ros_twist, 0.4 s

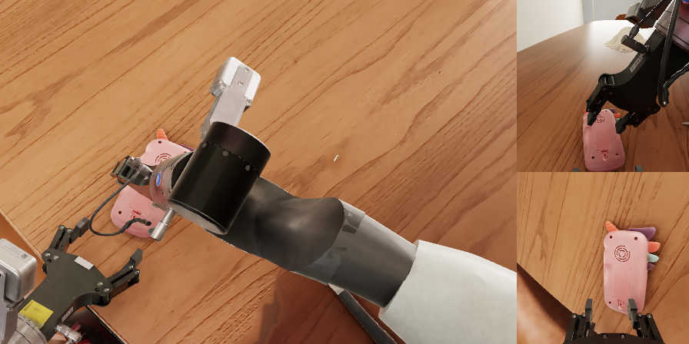R 391 224 79, 24 45 -86, -20 -84 -50, 44. L 322 255 53, 88 -30 -37, -33 -94 0, 69. Camera 109 32 844, 39 8 -92, 19 -98 0

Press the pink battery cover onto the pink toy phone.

right_twist: {linear: {x: 0.000, y: 0.000, z: 0.000}, angular: {x: 0.00, y: 0.00, z: 0.00}}
right_gripper: {position: 0.045}
left_twist: {linear: {x: -0.002, y: 0.000, z: -0.005}, angular: {x: -0.01, y: 0.02, z: 0.00}}
left_gripper: {position: 0.071}
